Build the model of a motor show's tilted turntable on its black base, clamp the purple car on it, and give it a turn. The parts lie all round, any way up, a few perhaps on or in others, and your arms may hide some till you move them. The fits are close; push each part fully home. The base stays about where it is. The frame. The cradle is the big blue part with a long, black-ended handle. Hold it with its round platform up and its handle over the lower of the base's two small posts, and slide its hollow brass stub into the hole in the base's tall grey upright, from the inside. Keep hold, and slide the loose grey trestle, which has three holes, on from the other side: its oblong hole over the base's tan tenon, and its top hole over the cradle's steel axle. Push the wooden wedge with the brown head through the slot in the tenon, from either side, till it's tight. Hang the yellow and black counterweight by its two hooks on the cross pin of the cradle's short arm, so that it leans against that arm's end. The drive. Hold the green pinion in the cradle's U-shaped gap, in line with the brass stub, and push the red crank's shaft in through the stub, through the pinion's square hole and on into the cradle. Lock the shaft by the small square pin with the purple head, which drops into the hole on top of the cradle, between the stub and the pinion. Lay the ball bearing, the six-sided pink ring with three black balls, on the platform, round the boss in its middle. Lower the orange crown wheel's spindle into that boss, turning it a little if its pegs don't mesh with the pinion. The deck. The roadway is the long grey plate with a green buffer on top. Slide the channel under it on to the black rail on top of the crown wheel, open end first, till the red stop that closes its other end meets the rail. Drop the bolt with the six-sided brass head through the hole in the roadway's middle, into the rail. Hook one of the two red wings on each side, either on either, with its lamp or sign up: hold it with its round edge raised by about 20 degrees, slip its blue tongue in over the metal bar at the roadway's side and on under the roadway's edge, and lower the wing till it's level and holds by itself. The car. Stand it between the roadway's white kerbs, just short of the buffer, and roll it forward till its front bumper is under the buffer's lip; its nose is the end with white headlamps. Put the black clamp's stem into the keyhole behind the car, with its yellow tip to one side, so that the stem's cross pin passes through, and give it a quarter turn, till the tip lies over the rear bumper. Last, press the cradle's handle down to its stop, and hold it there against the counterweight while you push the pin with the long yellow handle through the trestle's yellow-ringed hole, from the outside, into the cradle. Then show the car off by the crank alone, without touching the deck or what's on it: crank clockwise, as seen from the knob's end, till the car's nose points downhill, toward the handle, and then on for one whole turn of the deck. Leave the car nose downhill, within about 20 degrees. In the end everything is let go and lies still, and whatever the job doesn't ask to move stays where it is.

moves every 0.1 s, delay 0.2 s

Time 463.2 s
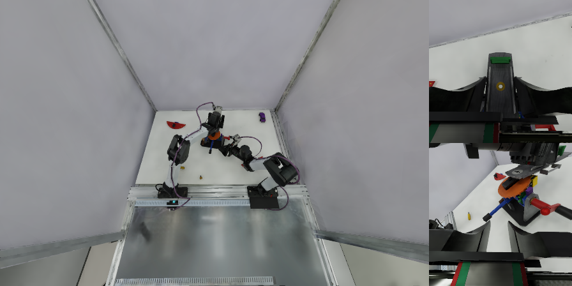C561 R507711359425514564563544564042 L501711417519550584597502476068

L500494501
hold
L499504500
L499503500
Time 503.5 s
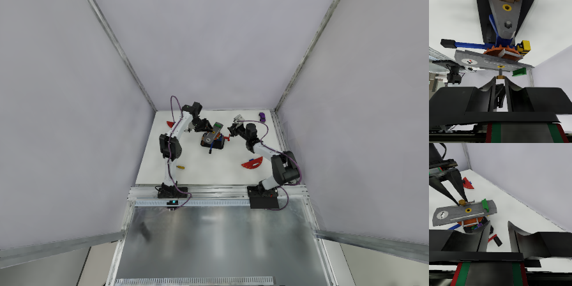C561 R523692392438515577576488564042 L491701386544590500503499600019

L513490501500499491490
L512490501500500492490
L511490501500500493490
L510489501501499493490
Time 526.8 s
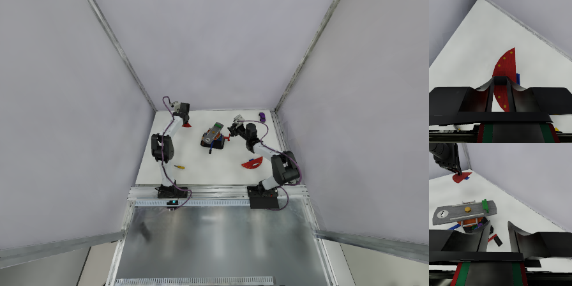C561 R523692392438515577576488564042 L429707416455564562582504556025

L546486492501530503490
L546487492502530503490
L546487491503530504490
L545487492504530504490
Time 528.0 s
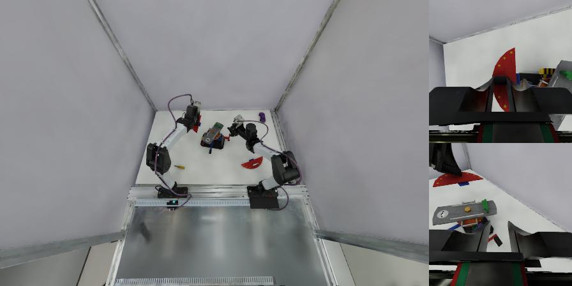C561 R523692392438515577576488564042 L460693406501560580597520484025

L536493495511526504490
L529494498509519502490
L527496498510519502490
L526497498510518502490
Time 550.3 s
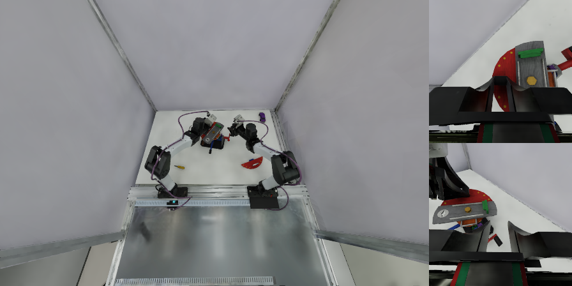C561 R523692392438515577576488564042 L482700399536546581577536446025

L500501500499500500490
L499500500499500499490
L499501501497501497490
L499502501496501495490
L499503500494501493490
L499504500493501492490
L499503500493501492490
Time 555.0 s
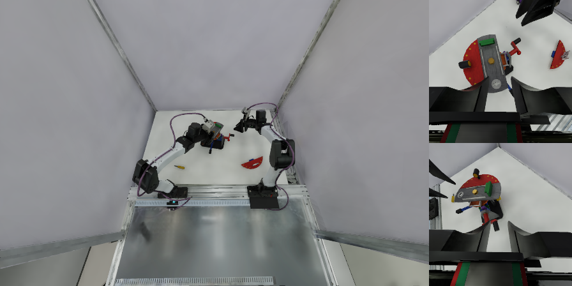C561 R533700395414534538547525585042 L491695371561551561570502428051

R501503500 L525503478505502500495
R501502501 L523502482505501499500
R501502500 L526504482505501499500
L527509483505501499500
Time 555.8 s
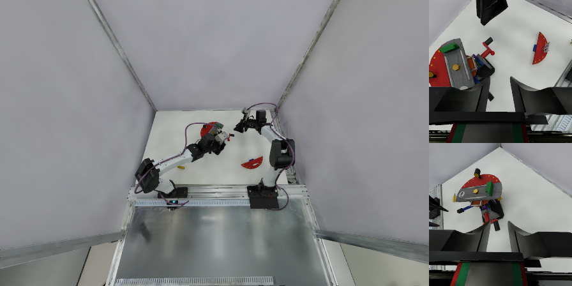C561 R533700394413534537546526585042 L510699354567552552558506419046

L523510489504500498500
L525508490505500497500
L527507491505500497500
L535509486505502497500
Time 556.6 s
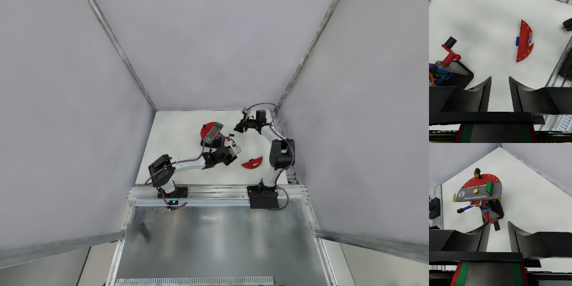C561 R533700394413534537546526585042 L527713340570557543547509412041

L536493493506501493500
L535497492505501494500
L535498494506501494500
L542500493506501493500
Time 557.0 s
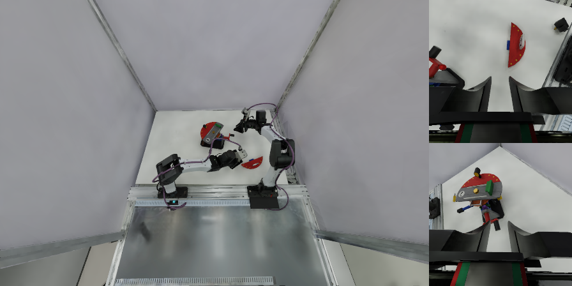C561 R533700394413534537546526585042 L537718334572557540542510410041

L534498493505501493500
L534500494505501494500
L534499497505501493500
L538498498506501492500
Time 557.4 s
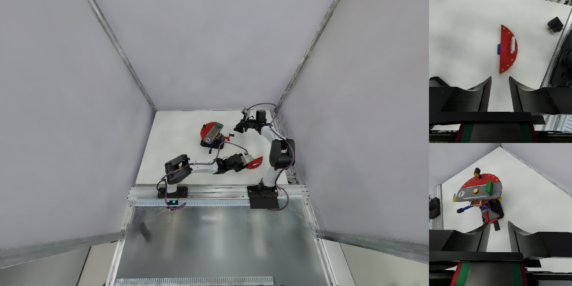C561 R533700394413534537546526585042 L545722330573557537538511408041

L535500496506501493500
L524496498505500494500
L521493503505499494500
L519490506505498493500
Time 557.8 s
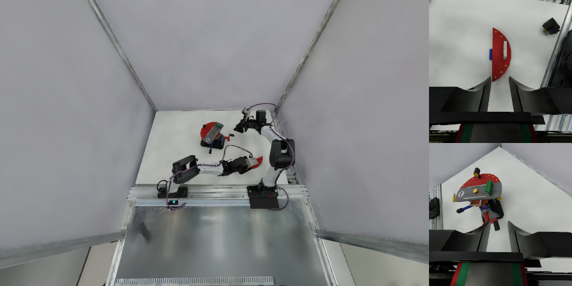C561 R533700394413534537546526585042 L554728328575556535535512407041

L520492507505498493500
L518495506505498494500
L516495505505498495500
L515493504505499495500
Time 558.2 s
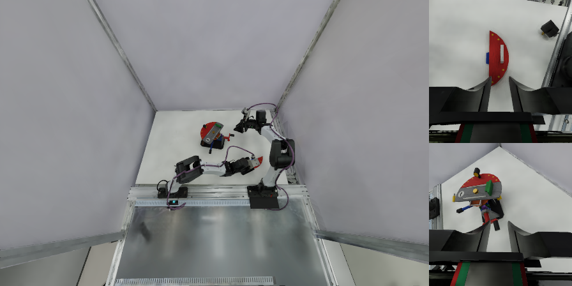C561 R533700394413534537546526585042 L557730328576555535534511407041

L515491504505499494500
L515491504505499494500
L514491504505499494500
L513490504505499494500
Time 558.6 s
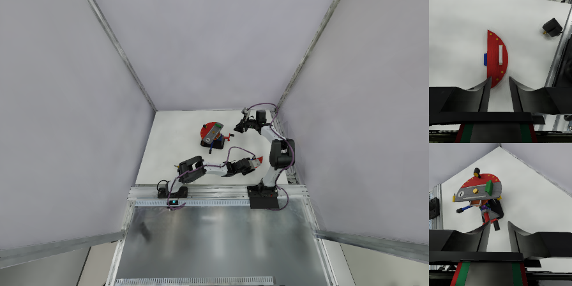C561 R533700394413534537546526585042 L559732328576555535534512407041

L511488503505499494500
L510486503505499494500
L510485503505499494500
L509485503505499495500
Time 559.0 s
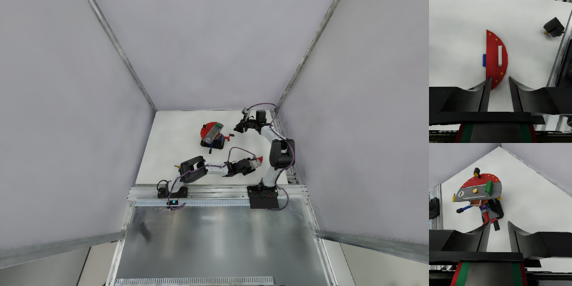C561 R533700394413534537546526585042 L560733328576555535534512407041

L509486503505499495500
L508487503504499495500
L505490503503499497500
L502495503
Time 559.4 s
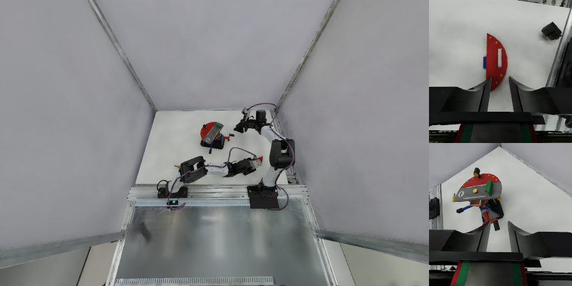C561 R533700394413534537546526585042 L562732328577553536534513407041

L500498503
L500499501
hold
hold
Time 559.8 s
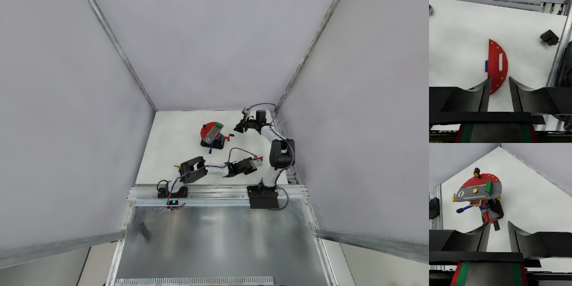C561 R533700394413534537546526585042 L563730329578550538535514408041

hold
L499502500
L498502500
L504505502
L510508505500501501500
L513511506
L511516506
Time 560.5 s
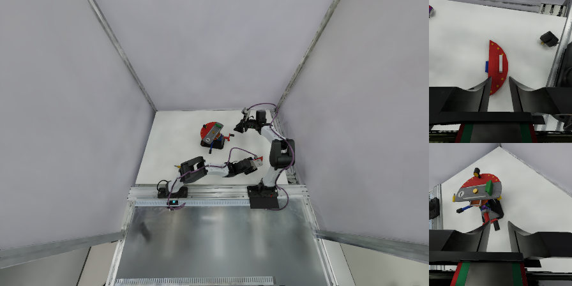C561 R533700394413534537546526585042 L564729329579549538536514408041

L504515504
L503512503
L503509503
L503507503
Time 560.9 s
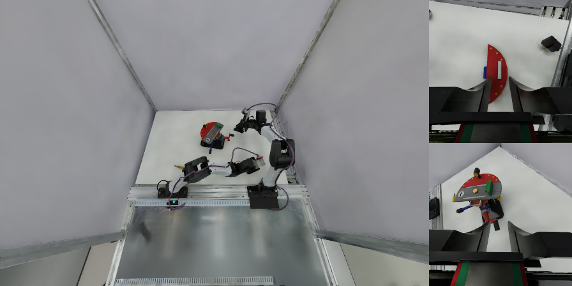C561 R533700394413534537546526585042 L568731330579549538535515408041

L503510503
L502512503
L502512503499501503500
L501511503499501503500
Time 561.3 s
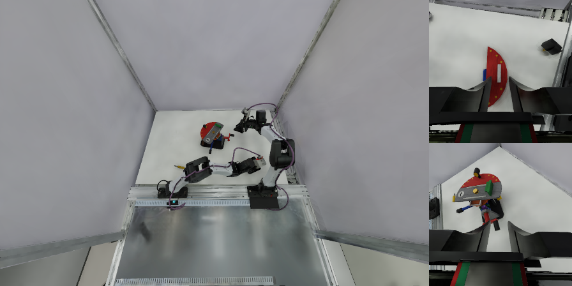C561 R533700394413534537546526585042 L570732331579548538535515408041

L500510503
L500509503
L499510504
L498510503
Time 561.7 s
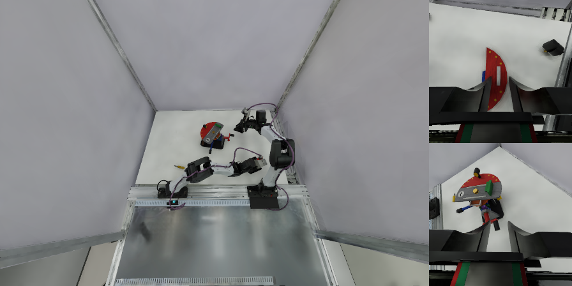C561 R533700394413534537546526585042 L572733331579548538535515408041

L497509503
L496508503499501502483
L496507503499501502483
L496507503499501502488
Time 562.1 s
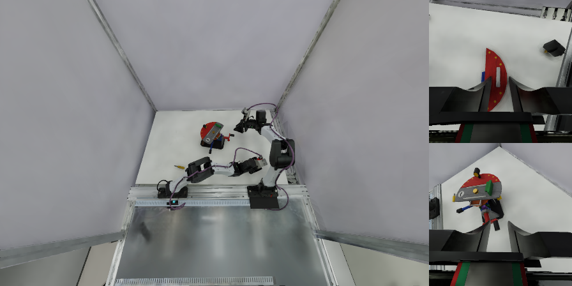C561 R533700394413534537546526585042 L572733332579548538535515408038

L497507502
L497507501
L498506499
L499504498
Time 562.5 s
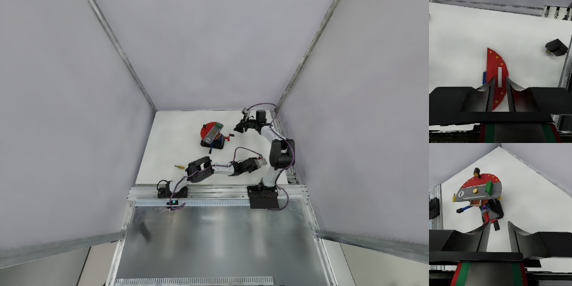C561 R533700394413534537546526585042 L572734333579549538535515408024

L499501498499500500476
L500500499499500500476
L499500499500500500485
L500500499500500500493
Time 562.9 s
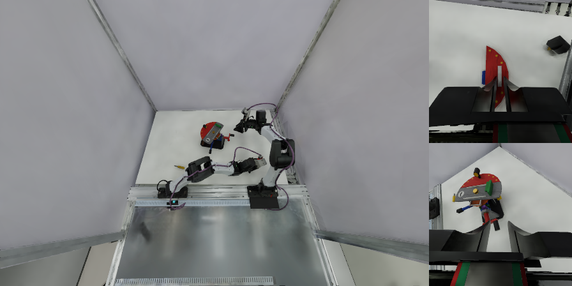C561 R533700394413534537546526585042 L572735332579550537534515407011

L500500499500500500493
L500500499500500500493
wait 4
L499490500
L499481500
L491469510498497500493
L483458519496495499493
L475452528494492498493
L471447535493489495493
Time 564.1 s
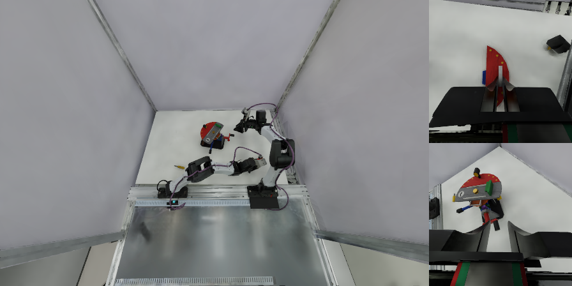C561 R533700394413534537546526585042 L571735333578552537534515407007

L470448535493488493493
L477461521494491494493
L475470515493492495493
L472474514492492496493
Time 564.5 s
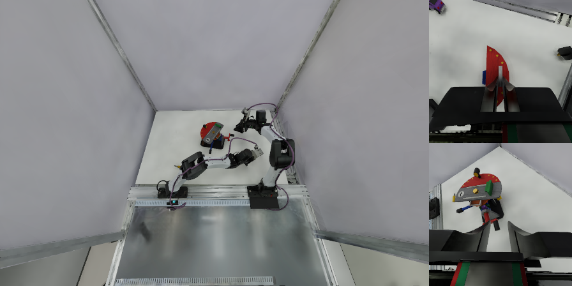C561 R533700394413534537546526585042 L563724344574552542544510411008

L466472518491491496493
L462464523492489494493
L460459526493487493493
L469465518494490493493
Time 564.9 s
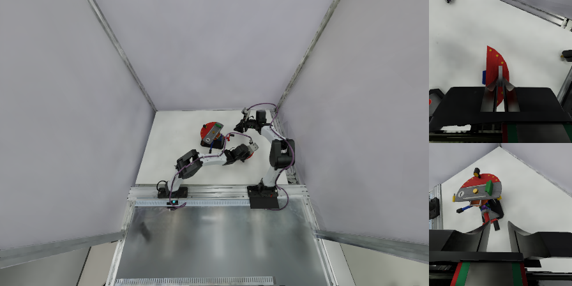C561 R533700394413534537546526585042 L556721349571555544550503414008

L471468513494491494493
L469472511493491494493
L466476510492491495493
L466475510493491494493
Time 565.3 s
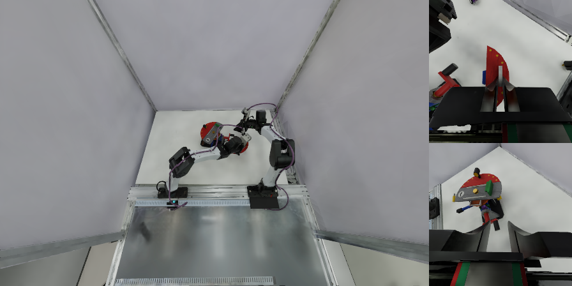C561 R533700394413534537546526585042 L546713358568554549560497420008

L469474511495491494493
L473476507495493494493
L475478504495494494493
L476480503495494495493
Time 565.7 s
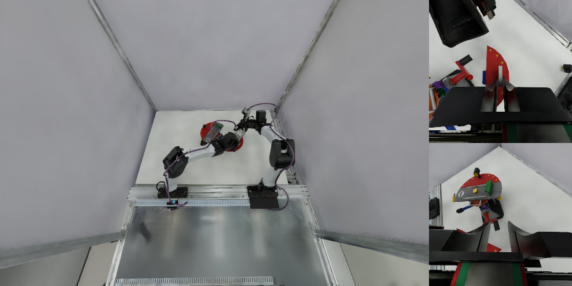C561 R533700394413534537546526585042 L537709362565555552567490426008

L475480503496493495493
L475479504496493495493
L474479504496493494493
L472480504496492494493
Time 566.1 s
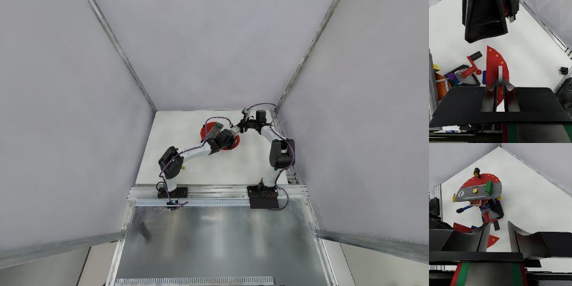C561 R533700394413534537546526585042 L531706364564556553571485431008

L472480504496492494493
L472481503495492494493
L475480502496493494493
L475481502496493494493
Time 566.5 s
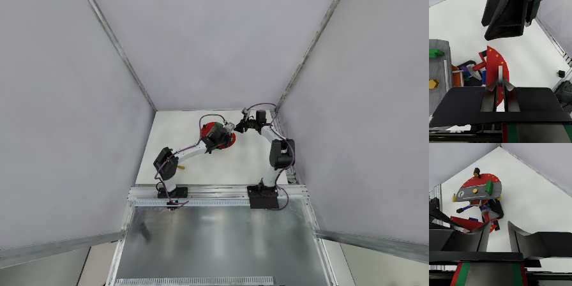C561 R533700394413534537546526585042 L524702367561556556575481437008

L479478506497493491493
L483475510498493489493
L487474514500493487493
L491474515501493487493
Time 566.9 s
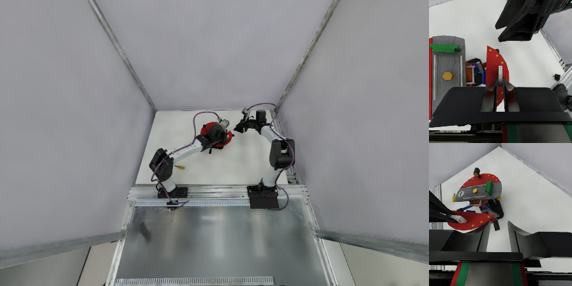C561 R533700394413534537546526585042 L518698370560555558578475443008

L495479510502496489493
L497483506503498490493
L497488503503499492493
L497489501503499493493
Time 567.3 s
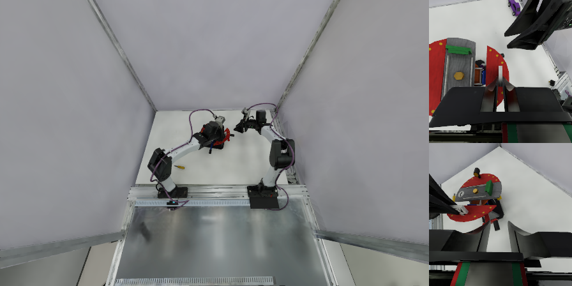C561 R533700394413534537546526585042 L514696374559553561580469449008

L498486501504499494493
L500482501504500494493
L500481501504500494493
L500481501504500494493
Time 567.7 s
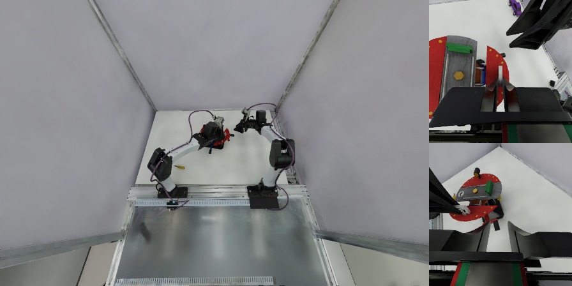C561 R533700394413534537546526585042 L514698374560552561580468449008

L499481501504499494493
L499483501504499495493
L500488501503499497493
L500495501
